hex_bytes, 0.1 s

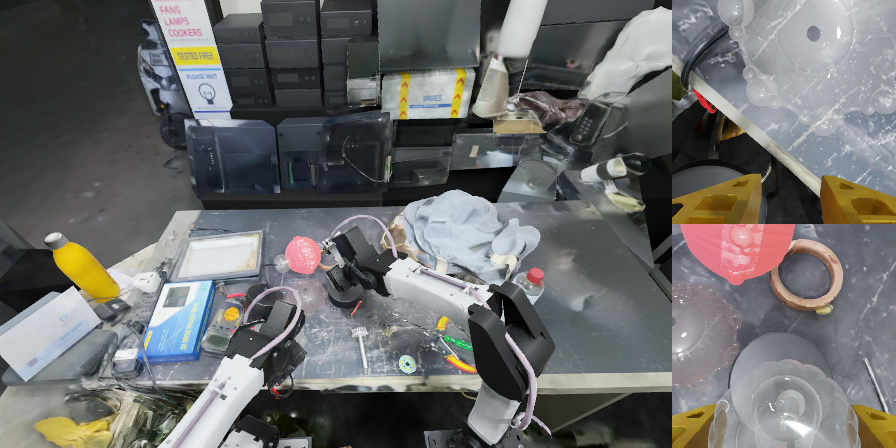R 2 681 499, -27 76 60, 81 -16 57, 52. L -141 744 282, -1 96 29, 70 -20 68, 26. Camera 842, -2 71 70, 100 3 0

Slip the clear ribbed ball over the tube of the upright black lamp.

7FE7FC8098008008008418AE7E67F88027C7743B8A
